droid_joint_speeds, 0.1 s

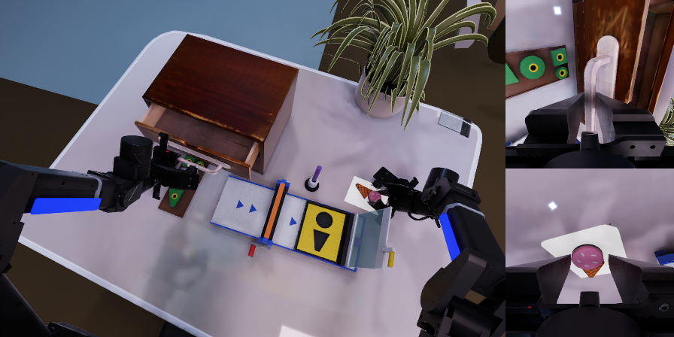R joints -10 164 134 -43 -29 -67, 557 -280 18, 23 44 -87, -87 49 2, 48. L joints 1 112 45 29 7 92, 446 275 156, 71 -5 -70, 70 -6 71, 13. Camera 225 -25 803, 36 14 -92, 32 -95 -2

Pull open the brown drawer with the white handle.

[0.00, 0.00, 0.00, 0.00, 0.00, 0.00, 0.48, 0.02, -0.17, -0.37, 0.18, 0.00, 0.02, 1.00]
